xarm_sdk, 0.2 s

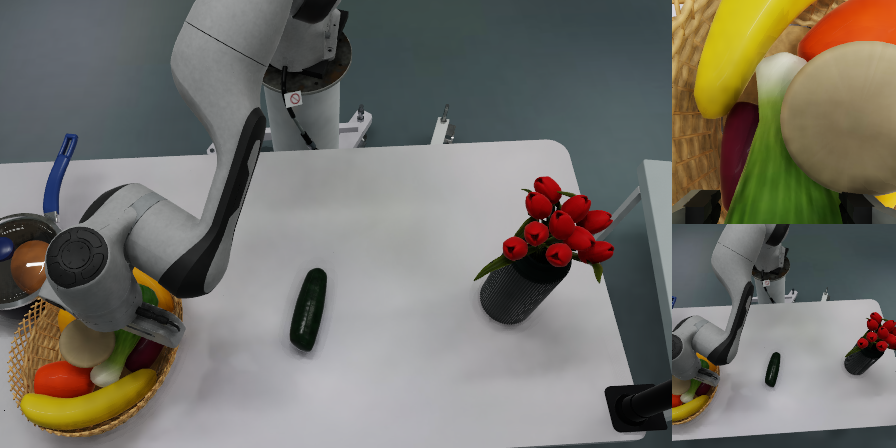R 717 -28 94, -1 -14 -99, -3 -99 14, 67. Camera 894 368 967, -45 -13 -88, -30 96 1
arm.set_servo_cartesian([717.4, -28.0, 93.7, 172.1, 0.3, -1.8])
arm.set_gripper_position(728)

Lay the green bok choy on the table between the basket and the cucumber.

arm.set_servo_cartesian([727.6, -29.6, 75.7, 172.4, 0.3, -1.8])
